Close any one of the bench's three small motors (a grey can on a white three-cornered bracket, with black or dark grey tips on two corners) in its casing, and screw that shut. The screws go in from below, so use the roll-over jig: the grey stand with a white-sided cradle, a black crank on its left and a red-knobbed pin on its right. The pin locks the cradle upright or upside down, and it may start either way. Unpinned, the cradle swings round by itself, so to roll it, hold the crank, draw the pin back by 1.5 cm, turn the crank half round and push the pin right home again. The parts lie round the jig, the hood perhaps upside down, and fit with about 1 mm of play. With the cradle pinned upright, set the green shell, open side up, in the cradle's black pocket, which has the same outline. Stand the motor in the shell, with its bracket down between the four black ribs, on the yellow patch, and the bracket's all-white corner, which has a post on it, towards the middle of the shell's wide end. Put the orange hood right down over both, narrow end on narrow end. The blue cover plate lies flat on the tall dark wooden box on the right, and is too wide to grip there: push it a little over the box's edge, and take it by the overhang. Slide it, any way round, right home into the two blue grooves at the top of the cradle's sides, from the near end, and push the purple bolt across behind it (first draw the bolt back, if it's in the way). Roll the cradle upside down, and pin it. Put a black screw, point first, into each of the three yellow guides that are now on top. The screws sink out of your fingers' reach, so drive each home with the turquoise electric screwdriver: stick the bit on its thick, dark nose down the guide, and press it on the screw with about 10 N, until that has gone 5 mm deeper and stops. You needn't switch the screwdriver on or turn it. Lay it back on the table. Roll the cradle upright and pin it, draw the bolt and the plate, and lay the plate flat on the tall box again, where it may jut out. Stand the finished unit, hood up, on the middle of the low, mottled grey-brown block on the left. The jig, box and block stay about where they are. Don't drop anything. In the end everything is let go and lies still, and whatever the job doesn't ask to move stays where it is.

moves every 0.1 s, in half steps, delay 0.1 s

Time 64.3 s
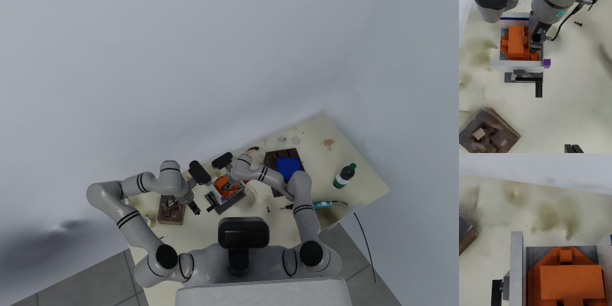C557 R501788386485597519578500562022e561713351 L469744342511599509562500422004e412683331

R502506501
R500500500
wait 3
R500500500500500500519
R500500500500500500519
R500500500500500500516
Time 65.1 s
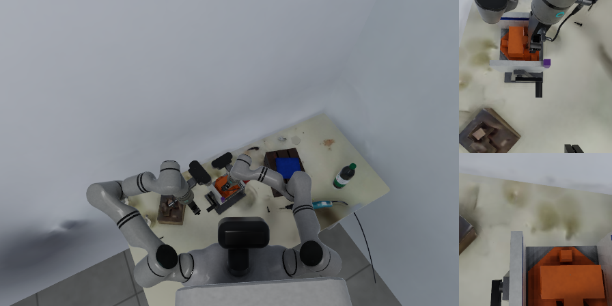C557 R501788386486597519578500562038e561713351 L469744342511599509562500422004e412683331

hold
hold
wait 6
R504470501
R506440502
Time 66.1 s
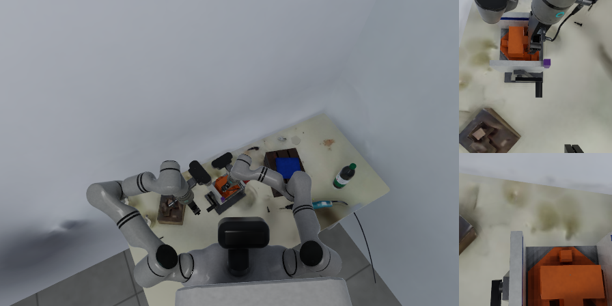C557 R501787386486597518578500562039e561712351 L469744342511599509562500422004e412683331

R507424505502502501500
R505452504
R527472520506508502500
R550478533507514505500
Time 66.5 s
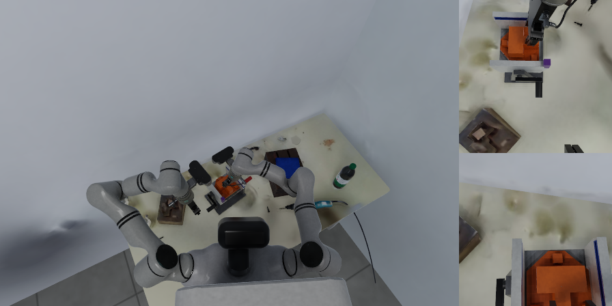C557 R503777387485597520580499560039e564707352 L469744342511599509562500422004e412683331

R565476544509518503500 Le496488492
R541486527506512502500 Le496486492
R539494527506508502505 L506508506
R551496535508512503505 L515518512
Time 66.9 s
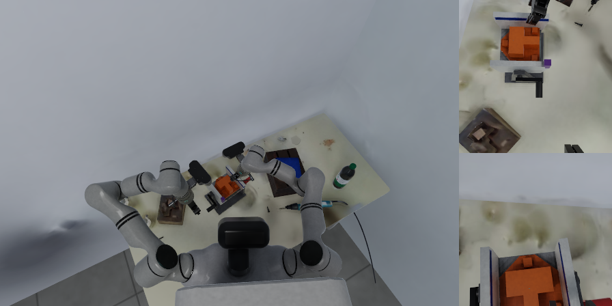C557 R514774394486595527585498552042e573707352 L469745343511599509563500422004e412682331

R566496547509516503500 L521524514
R542496530506510502500 L516516510
R544500531506510502510 L514516509
R550502537506510502510 L517518512
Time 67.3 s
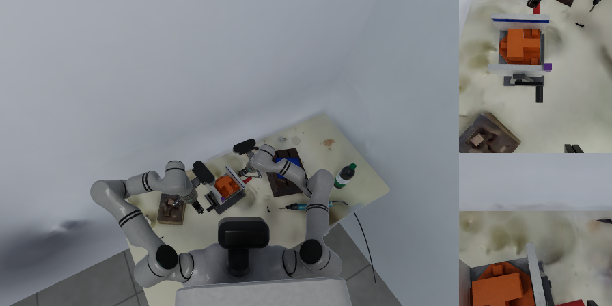C557 R522774400486594532589498546047e579708351 L472748345511599509562500422004e414684333

R567504545508512503507 L521522514
R542500530506510502500e525516490 L516516510
R545502529504510501508e520516490 L514516509
R549506535506508502508 L516520514
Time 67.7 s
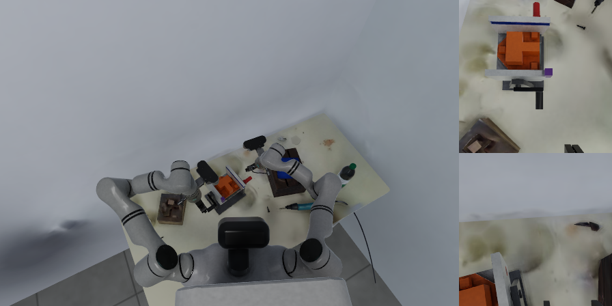C557 R532774407487592536592497540056e585710349 L475751347511599509562500422004e417687336

R567508543506512502505 L520522516
R545502529504510501500 L514514509
R545504529504510501500 L514516509
R550506537508510503500 L516520514
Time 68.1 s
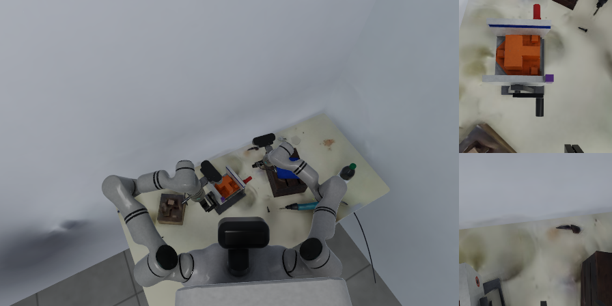C557 R541776414488591540594497534061e590712347 L478755350511599509563500422004e419689338

R567508543508514503500 L521524514
R545504529504508501500 L514516509
R545504529504508501500 L514516509
R550506537506510502500 L516520514
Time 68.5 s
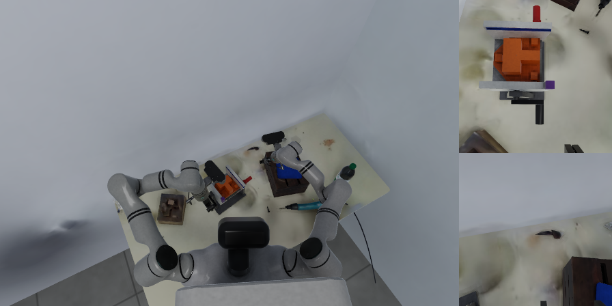C557 R551777421490589544596497528061e593713345 L481758352511599509563500422004e422691339

R566510541508514503500 L518524515
R543504528506508502500 L511516510
R544508526504510501500 L514516509498502499500e514516507
R551510535507512505500 L516520514e520518509
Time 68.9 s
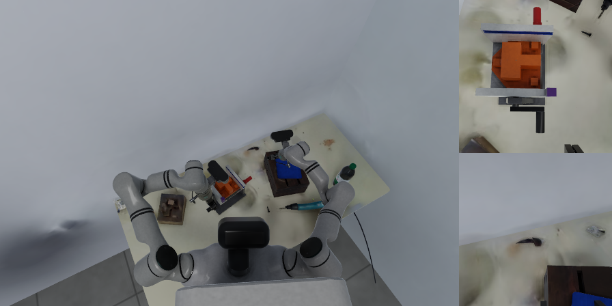C557 R563779429492587549598498520061e596714343 L484763355512599509562500422004e425694341

R562516539508514503500 L519524513
R542512526506510502500 L512516508
R537512526506510502500 L514516509
R541516529508512503500 L512518513
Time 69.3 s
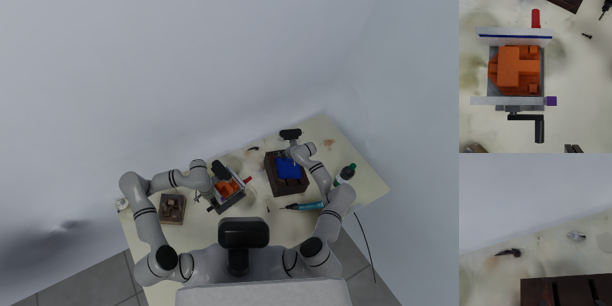C557 R572782435495584554599498512061e597716342 L487766357512599508562499422004e428697342

R546518527506514502500 L513518511
R532514522505510504500 L511514510
R523508519504506501500 L507510509
R514514509 L504506506
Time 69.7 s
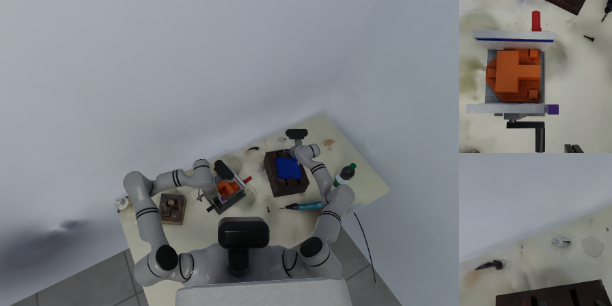C557 R579785439498583556600499505061e596718342 L489768358512599508562499422004e429699343

R506518506502502501500e492518497 L501504503
R503518503e492518497
R504518499
R504514501
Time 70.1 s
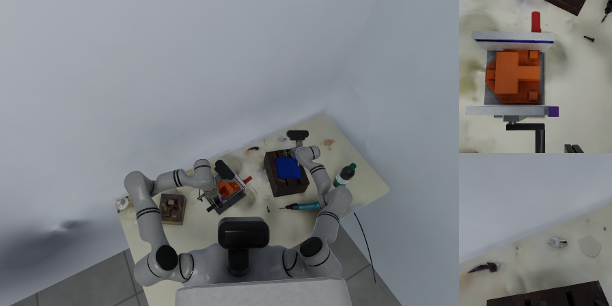C557 R580788440498582557600499505061e595720342 L489769358512599508562499422004e429699343

R505514504501502503500
R503514503
R502512501
R500506500
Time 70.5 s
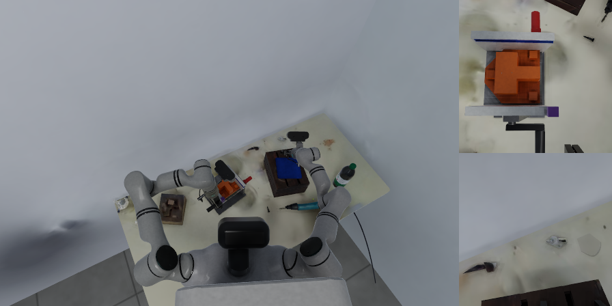C557 R581791440498582558600500504061e594721342 L489769358512599508562499422004e429699343

hold
hold
hold
R500504500
R500508500
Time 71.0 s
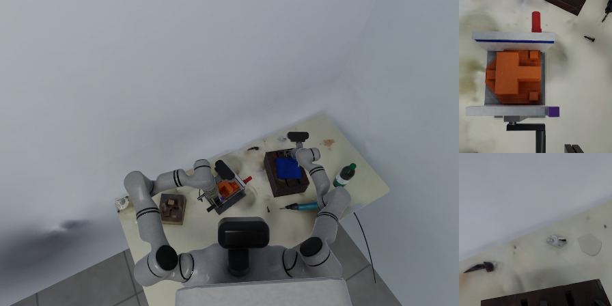C557 R581791441498582558600500504061e594721342 L489769358512599508562499421004e429699343

R498510499
R498510499
R501510498
R503510499
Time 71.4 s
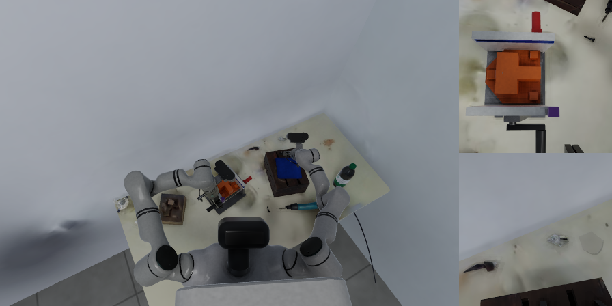C557 R580793440497582558600501504061e593722342 L489769358512599508562499421004e429699343

R503512499
R500512500
R501508498
R500500500
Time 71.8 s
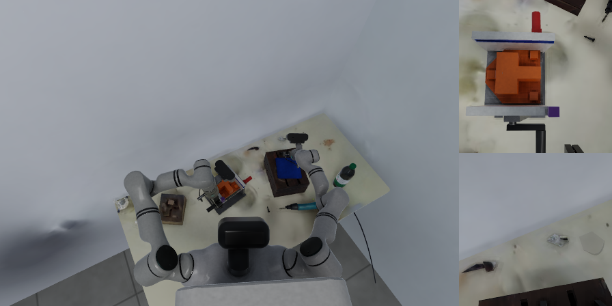C557 R580794441497581558600501504061e593722342 L489769359512599508562499421004e429699343

R500500500500500500500
hold
hold
hold
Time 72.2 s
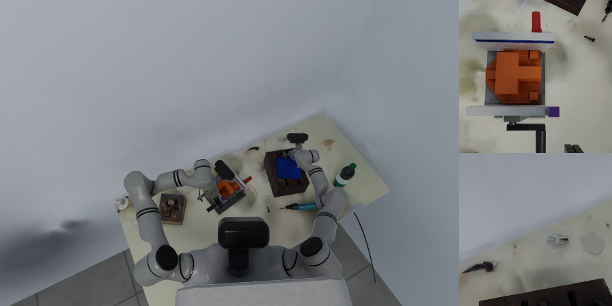C557 R580794441497581558600501504061e594723341 L489769359512599508562499421004e429699343

hold
R499502485500498500500
R500502470500494500500
R505502462499492497500
R510502461499494497500
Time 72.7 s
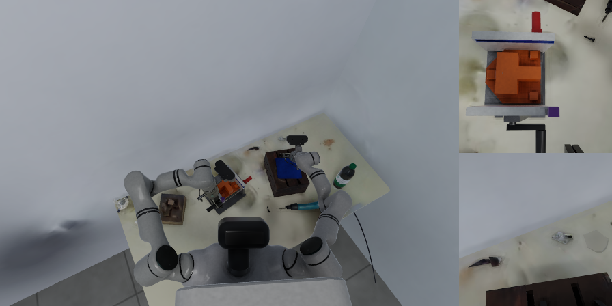C557 R579793436494581558600501508061e598725337 L489769359512599508562499421004e429699343

R507504462499494497500
R507504462499494497500
R505504462498494499500
R508504460498494499500
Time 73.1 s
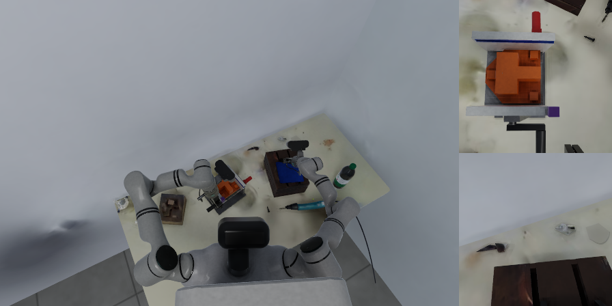C557 R579794429492581558599501512061e603726333 L489769359512599508562499421004e429699343

R507504475
R505504479498498499500
R502504475498496499500
R505504474
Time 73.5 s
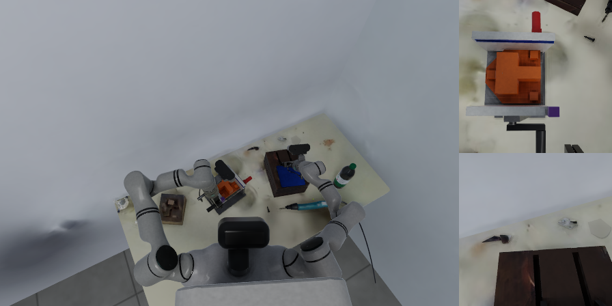C557 R579794424490581558599501516061e607727329 L489769359512599508562499421004e429699343

R506504483
R505504485498498499500
R504504482
R503504480496498499500
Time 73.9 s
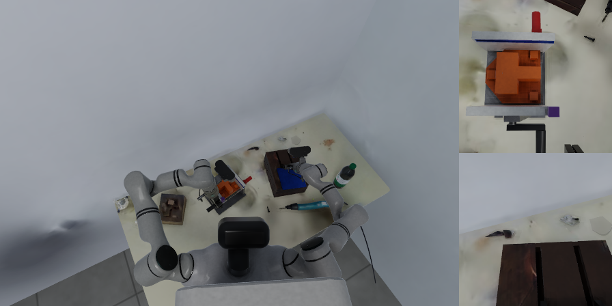C557 R579794422489581558599501517061e609727327 L489769359512599508562499421004e429699343

R502504482496496499500
R502504482
R505504487
R505504493
